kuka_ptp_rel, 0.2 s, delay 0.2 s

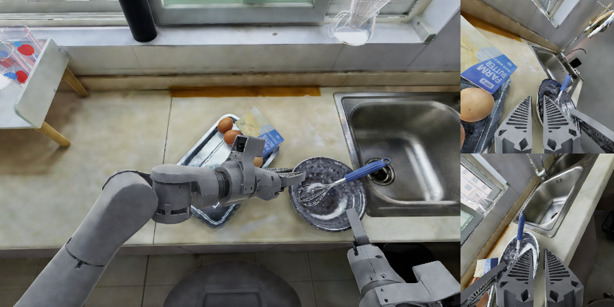R joints -97 6 0 -145 55 -17 -42, 412 -288 36, 78 -22 -58, -61 -50 -62, 29. L joints 26 18 34 -92 -70 56 4, 528 -167 34, 29 -79 -54, -51 -61 61, 29. Base. Camera 322 5 560, 46 -1 -89, -2 -100 0

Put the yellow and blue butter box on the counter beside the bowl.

R: PTP_REL {A1 -0.57, A2 0.02, A3 -0.37, A4 -0.95, A5 -0.20, A6 0.00, A7 -0.03}
R: GRIP(29.8)
L: PTP_REL {A1 -0.03, A2 0.23, A3 -0.51, A4 -0.71, A5 -0.28, A6 0.31, A7 0.05}
L: GRIP(30.4)
